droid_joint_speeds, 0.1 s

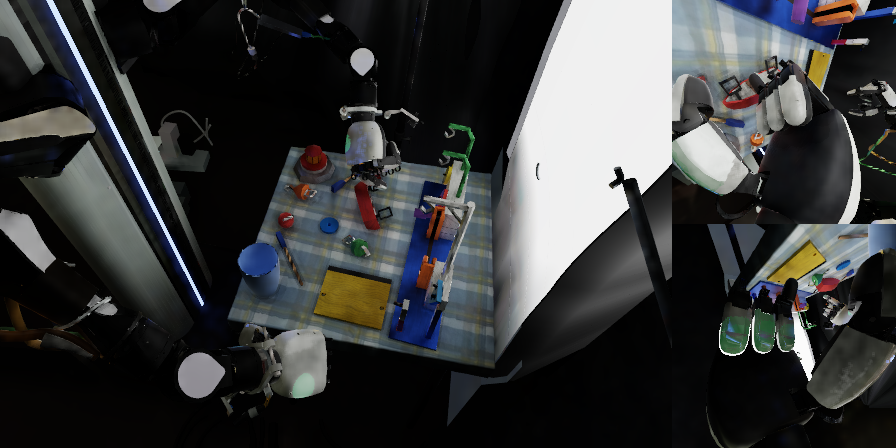R joints -56 -33 70 -55 38 38, 350 -300 113, -34 83 -45, -92 -18 36, 65, tips 47 123 71, 58 37 85, 27 85 -4, 45 78 -12, 57 81 -32. L joints 21 -59 70 116 -43 10, 466 147 79, 8 20 -98, 0 -98 -20, 51, tips 36 -111 75, 40 -37 83, 18 -76 6, 34 -76 -8, 48 -75 -21. Camera 505 -573 815, -13 59 -79, 98 21 0

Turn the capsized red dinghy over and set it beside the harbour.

[0.00, 0.00, 0.00, 0.00, 0.00, 0.00, 0.25, 0.000, 0.000, 0.000, 0.000, 0.000, 0.000, 0.000, 0.000, 0.000, 0.000, 0.000, 0.000, 0.000, 0.000, 0.000, -0.07, 0.02, 0.09, -0.17, -0.14, -0.56, 0.52, 0.000, 0.000, 0.000, 0.000, 0.000, 0.000, 0.000, 0.000, 0.000, 0.000, 0.000, 0.000, 0.000, 0.000, 0.000]
